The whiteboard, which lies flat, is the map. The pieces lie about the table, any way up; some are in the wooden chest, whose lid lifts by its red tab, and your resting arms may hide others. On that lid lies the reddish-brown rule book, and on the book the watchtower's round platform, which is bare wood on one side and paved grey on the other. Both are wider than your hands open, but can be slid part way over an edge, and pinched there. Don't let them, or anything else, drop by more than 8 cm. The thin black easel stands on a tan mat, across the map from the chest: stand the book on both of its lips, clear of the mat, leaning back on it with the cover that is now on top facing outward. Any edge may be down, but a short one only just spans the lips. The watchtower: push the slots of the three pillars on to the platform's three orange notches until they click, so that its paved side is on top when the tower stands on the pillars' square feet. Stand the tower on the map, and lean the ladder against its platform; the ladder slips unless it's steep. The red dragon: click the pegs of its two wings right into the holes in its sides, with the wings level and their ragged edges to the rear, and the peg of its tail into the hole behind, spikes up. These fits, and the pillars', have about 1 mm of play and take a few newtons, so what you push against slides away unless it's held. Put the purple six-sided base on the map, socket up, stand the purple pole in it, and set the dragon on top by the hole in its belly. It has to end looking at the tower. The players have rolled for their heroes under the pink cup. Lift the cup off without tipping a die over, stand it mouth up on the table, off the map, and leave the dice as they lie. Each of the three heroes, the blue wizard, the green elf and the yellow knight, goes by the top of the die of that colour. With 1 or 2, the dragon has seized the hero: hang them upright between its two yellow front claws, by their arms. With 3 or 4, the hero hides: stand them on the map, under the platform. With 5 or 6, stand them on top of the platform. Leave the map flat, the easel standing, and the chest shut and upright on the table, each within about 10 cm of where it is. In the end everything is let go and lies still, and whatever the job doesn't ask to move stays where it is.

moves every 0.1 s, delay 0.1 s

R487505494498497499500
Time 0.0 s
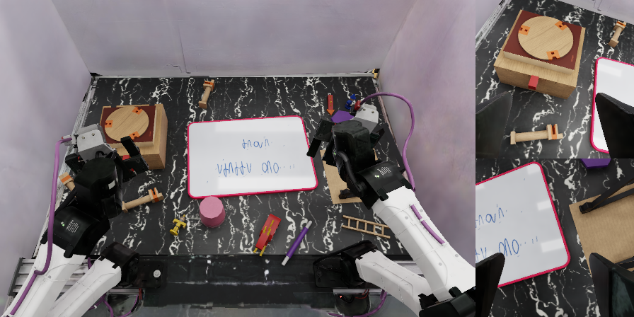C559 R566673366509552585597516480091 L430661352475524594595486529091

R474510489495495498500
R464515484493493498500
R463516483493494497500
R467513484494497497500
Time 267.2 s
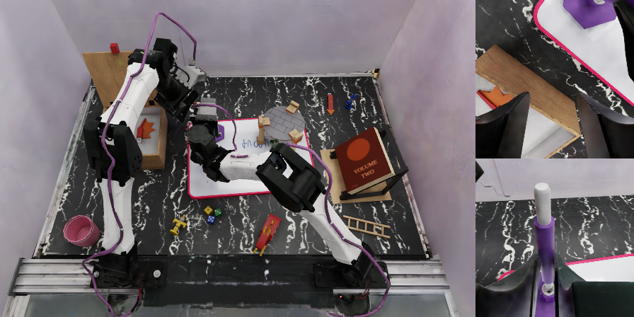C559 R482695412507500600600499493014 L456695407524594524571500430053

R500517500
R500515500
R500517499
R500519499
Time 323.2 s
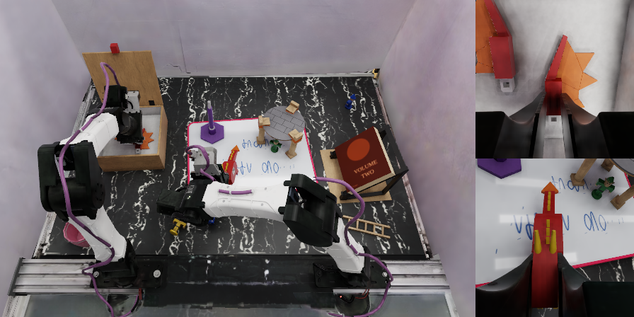C559 R493696356522535591595470489020 L422713395497586551600500506017

R502491492495499489490 L501501489
R501492492495499490490 L500501492
R503492493497499492490 L500501495498499499514
R504492495499500494490 L500501497498499499513
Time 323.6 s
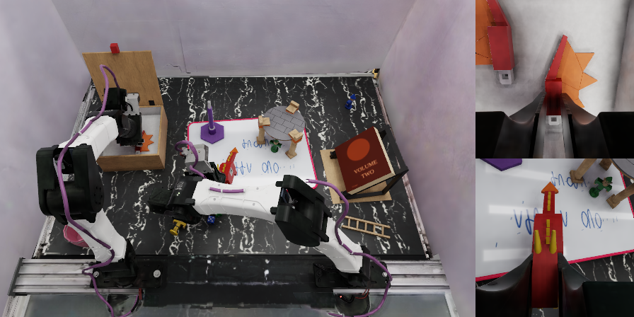C559 R491695355524538589593463491020 L422713393497586550600500506017

R507493496500500496490 L501501498499500499512
R506493497500500497490 L501500499
R505493497
R504493497
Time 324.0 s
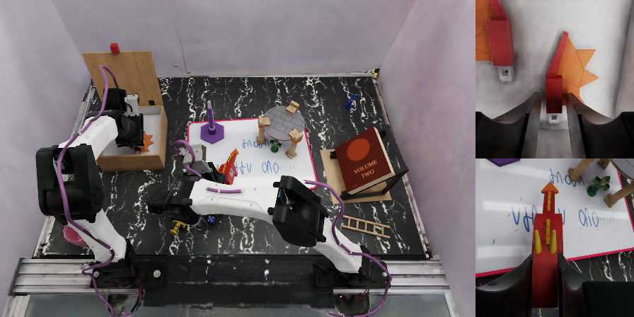C559 R491695355525539589591460492020 L422713392497587549600499507029

R504493498
R502493498 L500499501494500500500
R501494500 L500500501487500500500
R500494500 L500499503481500500500
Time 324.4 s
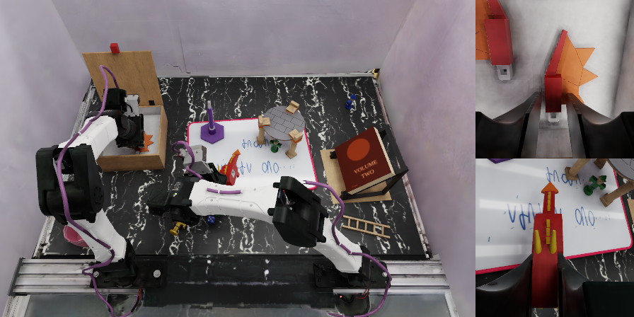C559 R492695354526539588590458492020 L422713391498588547600499506029

R499494501 L500503503478500500500
R499494501 L500509495474500500500
R499495501 L501510488472500500500
R500496501 L501508488478500501500
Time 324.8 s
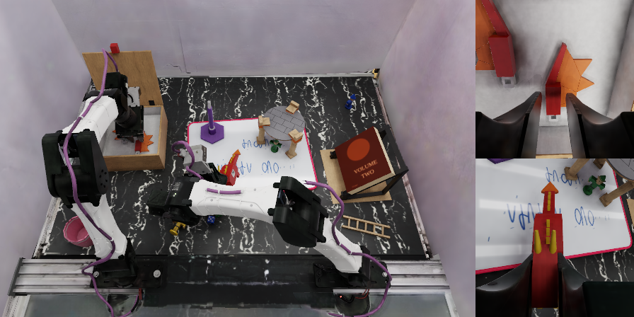C559 R492695354526539588590458492020 L422711395499594533600499507029

R500496501 L501507487485500501500
R500496501 L501506486490500502500
R500496501 L500505492494500502500
R500496501 L500504497496500502500
